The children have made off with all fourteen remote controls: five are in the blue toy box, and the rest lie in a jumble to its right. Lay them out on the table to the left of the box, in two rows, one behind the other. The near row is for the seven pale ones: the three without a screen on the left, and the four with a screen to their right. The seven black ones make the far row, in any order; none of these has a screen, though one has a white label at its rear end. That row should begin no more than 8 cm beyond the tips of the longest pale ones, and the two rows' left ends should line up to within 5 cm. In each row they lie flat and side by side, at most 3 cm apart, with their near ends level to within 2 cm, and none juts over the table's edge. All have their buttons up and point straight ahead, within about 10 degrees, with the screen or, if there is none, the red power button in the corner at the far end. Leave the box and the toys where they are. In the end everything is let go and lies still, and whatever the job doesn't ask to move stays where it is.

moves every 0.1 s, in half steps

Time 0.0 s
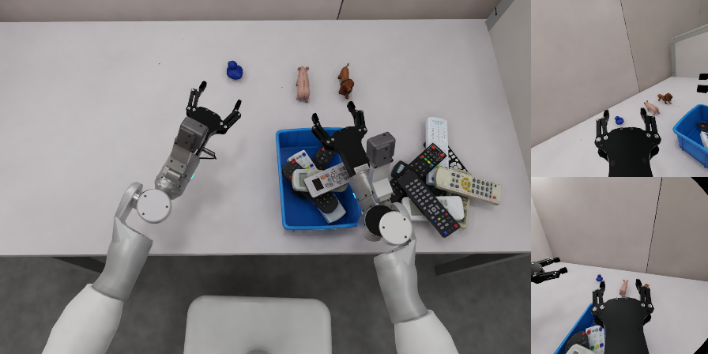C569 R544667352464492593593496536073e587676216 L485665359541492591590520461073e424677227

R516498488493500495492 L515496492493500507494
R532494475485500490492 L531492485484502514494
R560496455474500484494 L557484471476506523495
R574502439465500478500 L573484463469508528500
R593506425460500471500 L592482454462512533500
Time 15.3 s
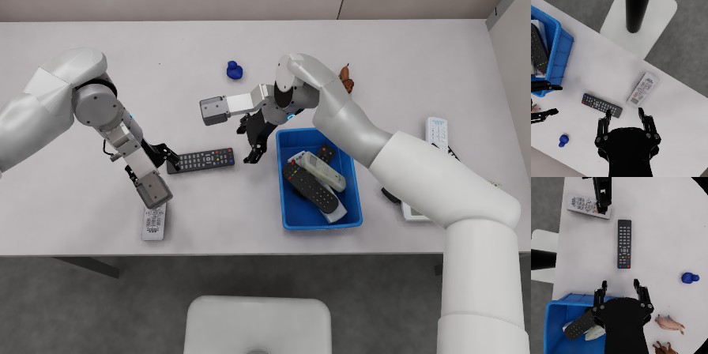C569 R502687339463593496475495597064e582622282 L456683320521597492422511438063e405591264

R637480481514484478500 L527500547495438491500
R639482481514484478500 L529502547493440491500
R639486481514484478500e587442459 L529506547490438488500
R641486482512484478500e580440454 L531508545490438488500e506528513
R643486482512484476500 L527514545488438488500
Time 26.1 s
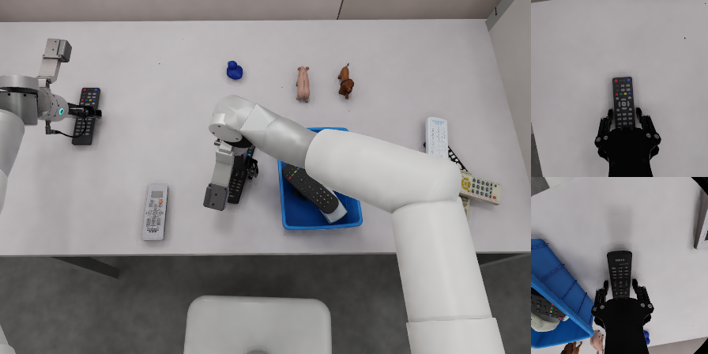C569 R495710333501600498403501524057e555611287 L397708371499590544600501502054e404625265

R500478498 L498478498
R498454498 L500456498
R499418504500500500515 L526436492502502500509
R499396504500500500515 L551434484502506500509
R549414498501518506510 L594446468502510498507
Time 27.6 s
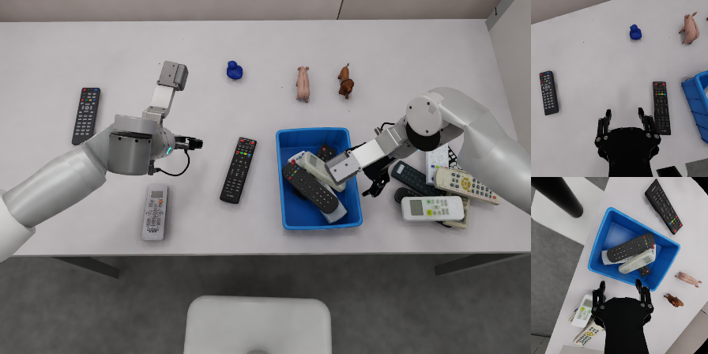C569 R561682319477597496455492589072e619596255 L466686342508587548599501483063e397624259

R634488474490546511500 L634496446504512499500
R634492474488546510500 L619502450502510498500
R633494476488546512500 L606510454502510498500
R623502479488540510500 L574518469502506500500
R608508481489534508500 L554522478
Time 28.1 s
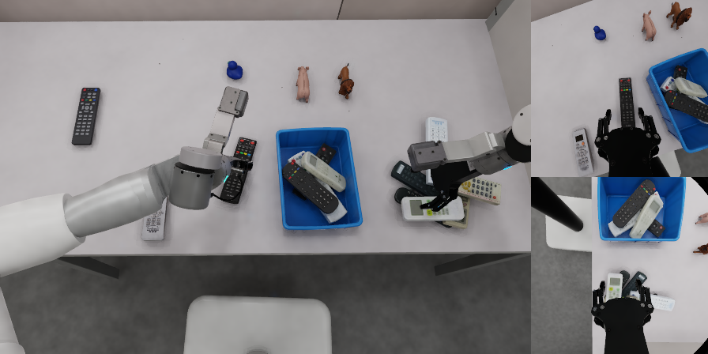C569 R591681313465594497491500600072e629601236 L491687332512586550597500477063e407628267

R579514486491526505500 L524514492e516490513
R558520489493520503500 L509506497e505480509
R530514491496510501500
R513506494
R505500497
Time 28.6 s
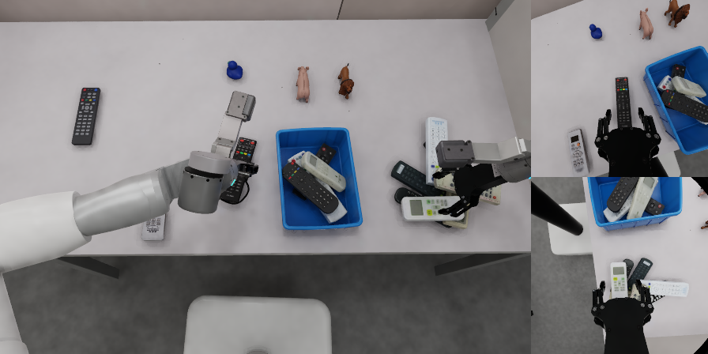C569 R601683312463593497503504600072e630603233 L493689331511586550597501476063e409627268

R504500499
hold
hold
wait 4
R498520498 L499520504500502500500
R495540495 L498538510
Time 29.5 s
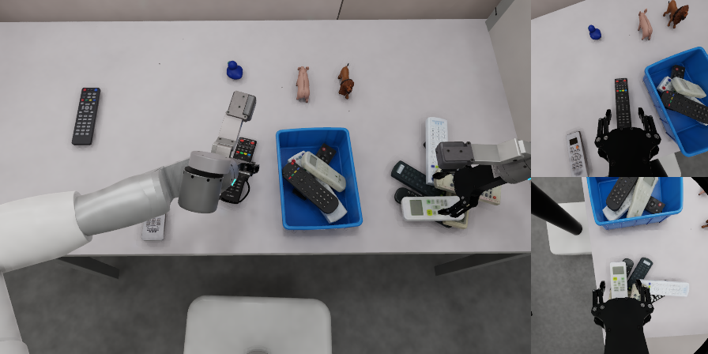C569 R601686311463593498503503600072e630603233 L493691333512586550597500476063e409627268

R493564491501500496500 L496562512
R493576491 L500574514
R494574489 L500572512
R495568491 L500564510
R497550493 L501548508
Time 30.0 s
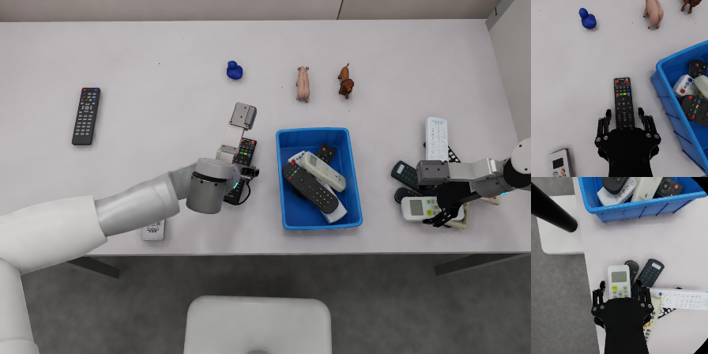C569 R600702311465594499503502600072e629605237 L494706336512586550597500476063e412633269

R499538494 L499538504
R500520498498500500460 L500520502498500500460
R498508498498500500460 L500508500498500500460
R498502500500500500460 L500502500500502502460
R498502498500500500460 L500500500500502502460
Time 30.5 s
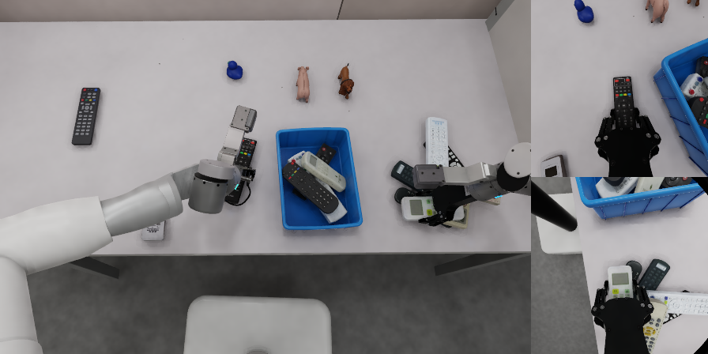C569 R600705310465594498503503600054e628605239 L494709337512586549597500475045e414634269

R498502498500500500460 L498500498500500500460
R498502498500500500460 L498500498500500500460
R500482498 L500482500
R500460498 L500464500
R499426506 L469456517502498500490
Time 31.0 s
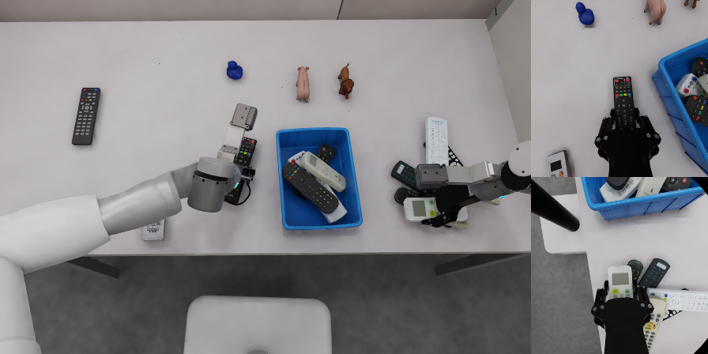C569 R600700309465594497503505600054e629605236 L493706337512587549597501475045e412632268

R496402510 L438460533502494500490
R449414514512520498490 L403466548500490500490
R400438517521542495490 L390466556500490498490
R368454505520546499490 L375470561502486500490
R364460505522548501490 L375472559502486500490
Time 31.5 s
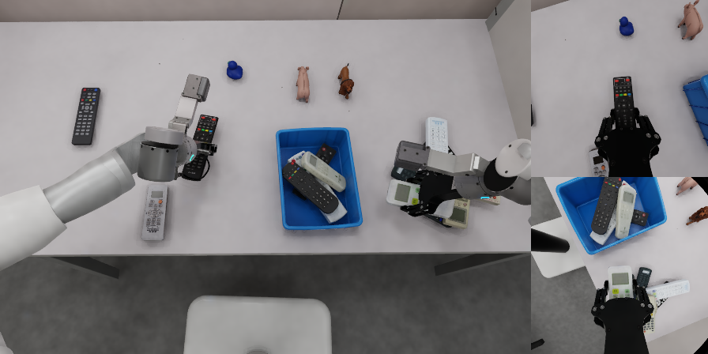C569 R581685312470593519535492593055e631604230 L468699348509587549599500483045e402627263

R364468503520548501490 L378476558502488500490
R363474499516546502490 L375478561502488500490e475496478
R360480500513548506490e471522593 L377482560502486500490e482500483
R350484499513554508490e453530620 L378486556500486500490
R333490496511560510490e425536652 L376492555500488500490
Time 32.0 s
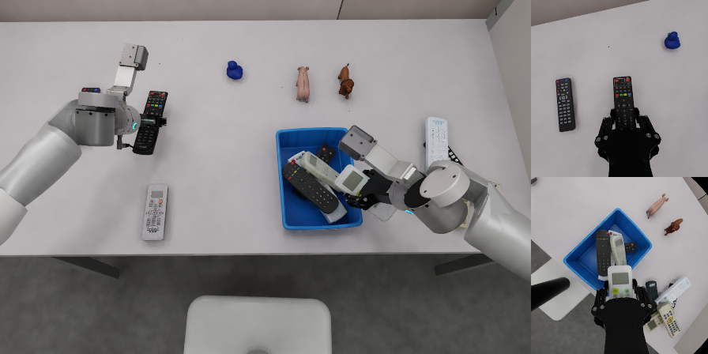C569 R557679315475588539564484575055e628604241 L442695360504587550600500491045e397624259

R317496490506566511490e393540678 L373490559502486500490
R308510484500572512490e356548692 L387502549502488502490
R305522477494576513490e322554691 L404508542502490502490
R316546473488576512490e302562667 L435516528500492500490
R330560473488566512490e303566623 L452518521500494500490
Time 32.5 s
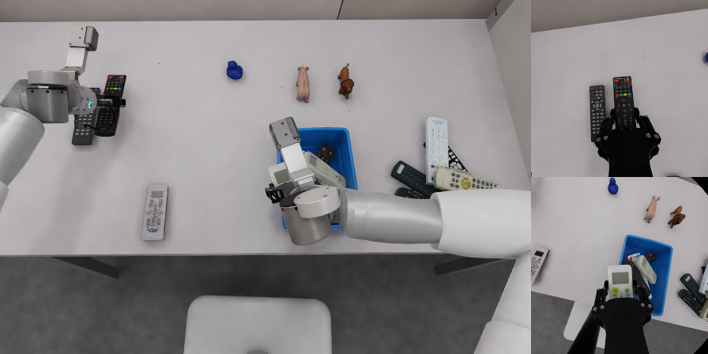C569 R516683316491585552596493529055e598614276 L416697373500586551600500500045e398623261

R375570484492544511490 L478512511
R419572499494536509490 L491504503
R453566501497528508490
R476554500497520506490
R492530499498510502490
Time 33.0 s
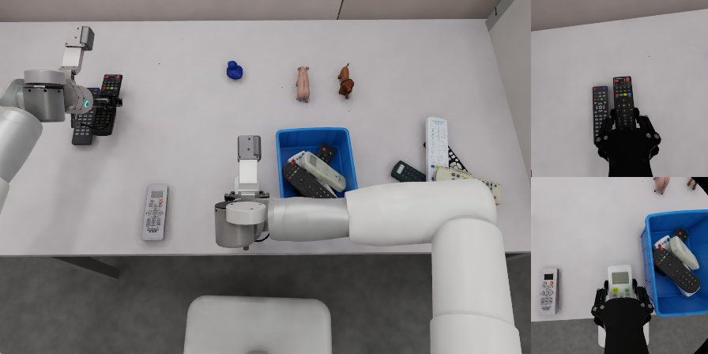C569 R500697315498586551600501503055e575625284 L414698373499586551600500501045e399623262

R496510499e491496503
Re497490504
R499496504
hold
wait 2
R496516499498500502490 L498516500
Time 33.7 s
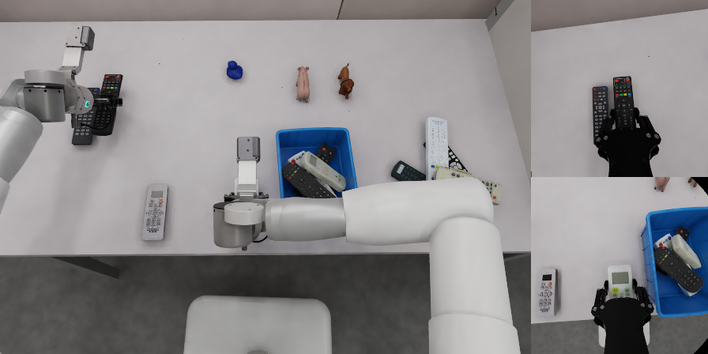C569 R500698315499586550600500502055e574625284 L414698373499586551600500501045e399623262

R496534497495500503490 L496534497498498500490
R501548494 L497548495
R503550496496500499490 L498550498
R501542496 L498540498
R502530498 L499530496
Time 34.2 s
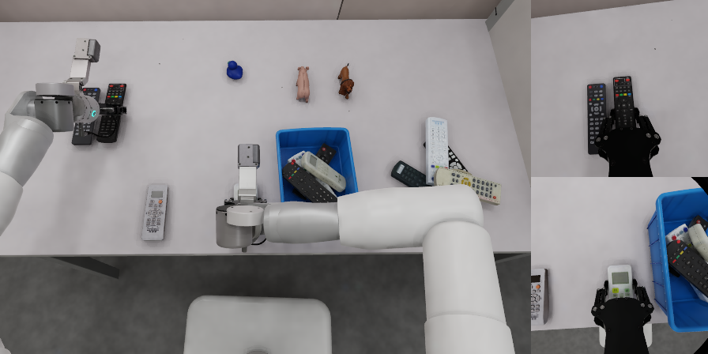C569 R499708315497588548600502502055e573629283 L413707373499586551600500502045e402627263

R502516498500500500514 L498514498498500500514
R502508498500500500509 L500506498498500500509
R500504498500500500507 L500502500500500500507
R500502498e495490503
R502478498e501478506 L500474500
